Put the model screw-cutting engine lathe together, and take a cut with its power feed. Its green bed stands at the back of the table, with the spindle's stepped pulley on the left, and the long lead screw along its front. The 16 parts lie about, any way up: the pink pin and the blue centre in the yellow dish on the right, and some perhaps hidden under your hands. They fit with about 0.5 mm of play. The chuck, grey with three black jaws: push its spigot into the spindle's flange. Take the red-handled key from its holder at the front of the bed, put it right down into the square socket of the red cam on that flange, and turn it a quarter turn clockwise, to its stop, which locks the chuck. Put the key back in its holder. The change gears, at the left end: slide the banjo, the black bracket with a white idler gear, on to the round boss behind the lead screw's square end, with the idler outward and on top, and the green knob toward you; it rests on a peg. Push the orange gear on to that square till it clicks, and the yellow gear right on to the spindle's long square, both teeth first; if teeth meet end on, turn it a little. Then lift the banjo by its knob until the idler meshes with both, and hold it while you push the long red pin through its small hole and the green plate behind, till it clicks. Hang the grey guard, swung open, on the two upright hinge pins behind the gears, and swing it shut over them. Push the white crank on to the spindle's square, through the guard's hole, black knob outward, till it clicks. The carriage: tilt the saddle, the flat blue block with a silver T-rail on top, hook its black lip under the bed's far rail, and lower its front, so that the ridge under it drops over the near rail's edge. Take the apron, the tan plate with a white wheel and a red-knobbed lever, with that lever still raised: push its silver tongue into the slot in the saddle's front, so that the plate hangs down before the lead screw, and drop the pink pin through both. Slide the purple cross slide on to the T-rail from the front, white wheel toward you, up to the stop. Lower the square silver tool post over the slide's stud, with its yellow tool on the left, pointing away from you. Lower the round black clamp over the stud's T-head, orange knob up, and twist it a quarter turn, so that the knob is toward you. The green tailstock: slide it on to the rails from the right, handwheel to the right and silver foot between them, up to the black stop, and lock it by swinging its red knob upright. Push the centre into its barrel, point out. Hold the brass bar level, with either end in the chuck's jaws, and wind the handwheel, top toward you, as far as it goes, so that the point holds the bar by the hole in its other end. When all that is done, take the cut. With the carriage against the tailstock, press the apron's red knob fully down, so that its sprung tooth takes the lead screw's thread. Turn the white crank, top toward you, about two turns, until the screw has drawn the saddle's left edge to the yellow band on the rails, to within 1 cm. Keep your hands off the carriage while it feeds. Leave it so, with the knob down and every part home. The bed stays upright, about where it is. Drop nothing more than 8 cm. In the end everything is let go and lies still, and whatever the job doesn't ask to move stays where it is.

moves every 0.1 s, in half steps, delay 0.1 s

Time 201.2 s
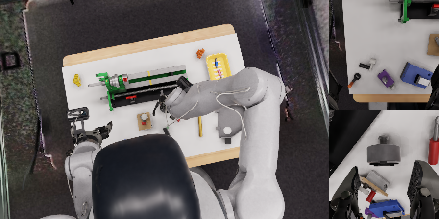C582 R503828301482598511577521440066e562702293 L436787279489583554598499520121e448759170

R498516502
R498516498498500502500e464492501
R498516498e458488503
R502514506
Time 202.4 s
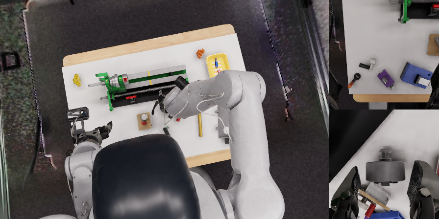C582 R501835303481598511577521440066e549702293 L436787279489583554598499520121e448759170

R498512498e468498497
R500506500
hold
hold
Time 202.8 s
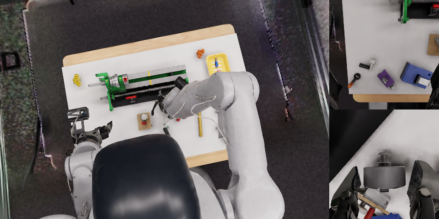C582 R501837302481598510577521440066e545702293 L436787279489583554598499520121e448759170

hold
R500500500500500500460
R500500500500500500460
R500500500500500500460
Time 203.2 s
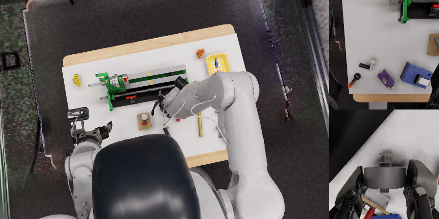C582 R501837303481598510577521440054e545702293 L436787279489583554598499520121e448759170

R500500500500500500460
R500500500500500500460
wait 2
R500484500
R500470500
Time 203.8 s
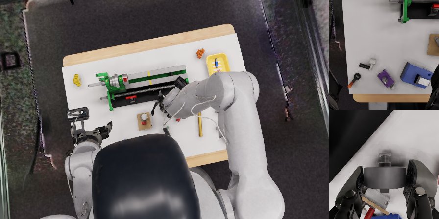C582 R501837302481598510577521440054e545702293 L436787279489583554598499520121e448759170

R500462500
R500460502
R498476502e492472497
R498490502e490486497
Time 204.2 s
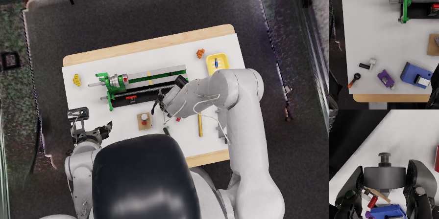C582 R501831303481598510577521440054e546696293 L436787279489583554598499520121e448759170

hold
hold
hold
R498486502508486501490
R496474506516472501490
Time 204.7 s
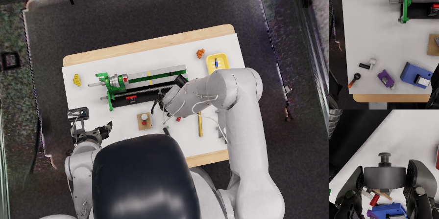C582 R501829303481597511578522442054e545694293 L436787279489583554598499520121e448759170

R493468507518466499490
R491468509518466499490
R489470511518466499490
R491472511518468499490
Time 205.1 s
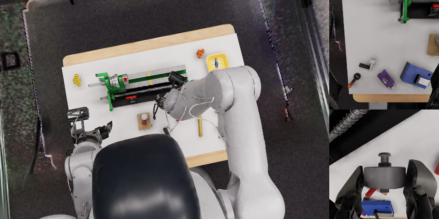C582 R499824304477595519589529465054e542688291 L436787279489583554598499520121e448759170

R489474513520468502490
R487476515520468502490
R487480515518468499490
R487480515518466499490
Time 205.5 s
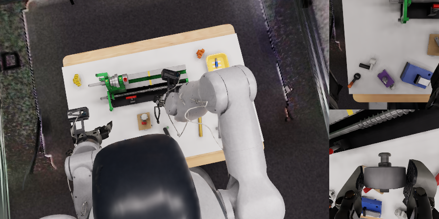C582 R497819307470592525594533491054e538683290 L436787279489583554598499520121e448759170

R487482517518466499490
R487484517518468499490
R484484519518468499490
R482486519518468499490e498498498
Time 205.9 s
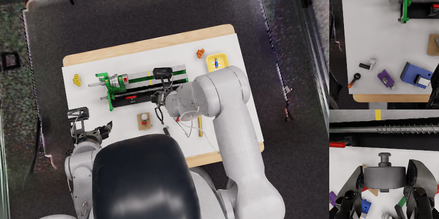C582 R494815310463588529593532518054e533681288 L436787279489583554598499520121e448759170

R482486521520468502490e504502502
R482486523520468504490
R484492521518468501490
R482492521518468499490
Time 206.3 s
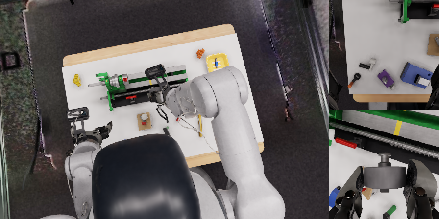C582 R490812314455584531585529545054e532681287 L436787279489583554598499520121e448759170

R482492519518468499490e506508504
R482492519518468499490e513510507
R480494522518470503490
R480494522518470501490
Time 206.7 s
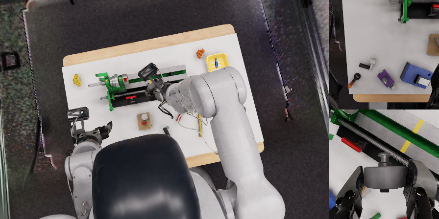C582 R486810318447580530571521568054e532682287 L436787279489583554598499520121e448759170

R484498519518468499490
R482496519518468501490e509516507
R484500519518468501490e517518511
R484498521518470503490
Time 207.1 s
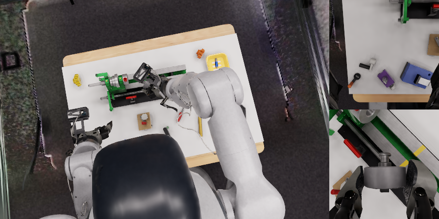C582 R483809322440576527552511585054e531684288 L436787279489583554598499520121e448759170

R484500521518470501490
R487504517518468499490
R485504515520468502490e509524507
R485506515518468501490e515526509
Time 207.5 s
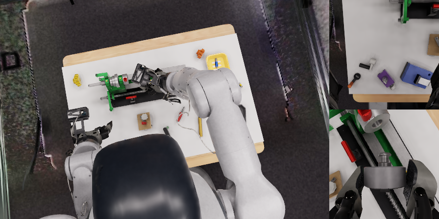C582 R479809326434572521530499595054e531688288 L436787279489583554598499520121e448759170

R487506517518470503490
R487508517518468501490
R493514511518468499490
R489512509518468501490e510534505
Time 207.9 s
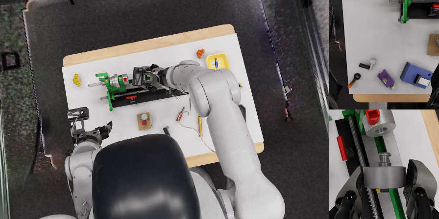C582 R477810329429569514506486599054e532693289 L436787279489583554598499520121e448759170

R491516507518468501490e514536505
R493514513518470503490
R489512507512484501490
R488508501
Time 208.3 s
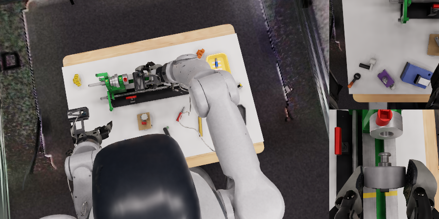C582 R475813330426567507485474595054e532700290 L436787279489583554598499520121e448759170

R483502493
R480500494e508504503
R480500496e510504503
R484498501
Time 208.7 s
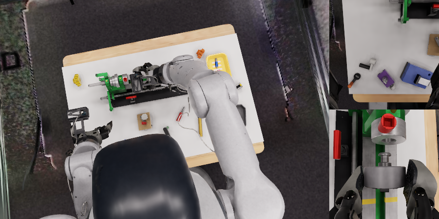C582 R472814330426567506484473595054e532700290 L436787279489583554598499520121e448759170

R492500499
R496500498
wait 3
R496500502
R494500504500498502490
R492500501
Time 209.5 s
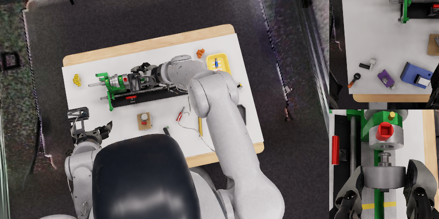C582 R470813330426567507484473595054e532701290 L436787279489583554598499520121e448759170

R492500499
R490500497
R490500497
R490500497
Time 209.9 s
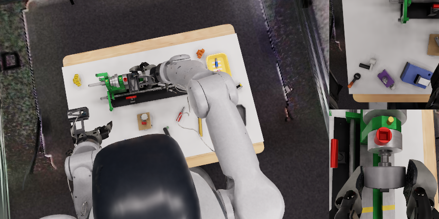C582 R469813330425566506483473595054e532701290 L436787279489583554598499520121e448759170

R490500499
R488500499
R488500497e508502503
R486500497e508502503
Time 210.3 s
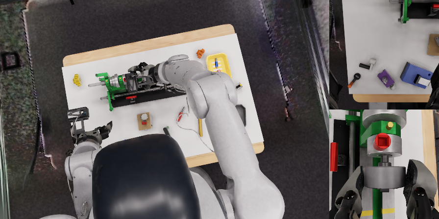C582 R468813330426567506483472595054e531702290 L436787279489583554598499520121e448759170

R500500500500500500490
R500500500
hold
hold
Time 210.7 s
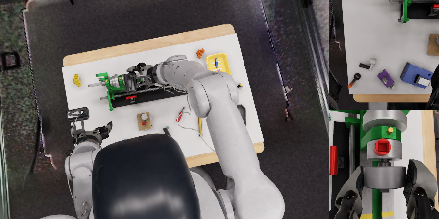C582 R466813330426567506483472595054e532702290 L436787279489583554598499520121e448759170

R496500500
R492500499500502502490
R492500497
R492500497
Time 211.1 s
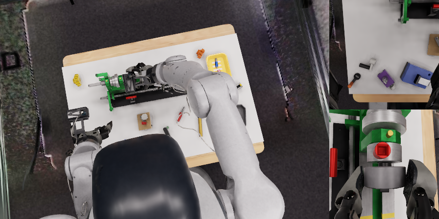C582 R466813329426566507484472595054e532702290 L436787279489583554598499520121e448759170

R494500500
R492500499
R492500499
R492500499
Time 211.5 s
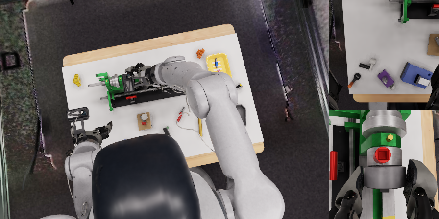C582 R465813329425566507484472595054e532702290 L436787279489583554598499520121e448759170

R494500500
R494500500
R494500498
R494500498
R494500500
R494500500
R494500498
R494500498
R494500500500500500514 L500500500500500500460
R494500498500500500508 L500500500500500500460
